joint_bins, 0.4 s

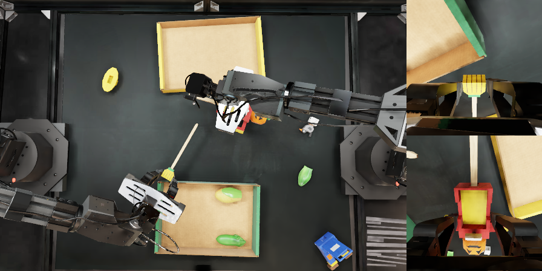R joints -17 20 3 -2 76 2, 126 -88 86, -4 -14 -99, 95 -31 1, 51. L joints -23 10 25 31 59 81, -49 94 83, 36 -18 -91, 49 87 2, 28. Camera 1 3 847, 7 0 -100, 1 -100 0

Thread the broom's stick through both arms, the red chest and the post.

128 128 128 128 128 128 144 127 161 79 120 150 126 63
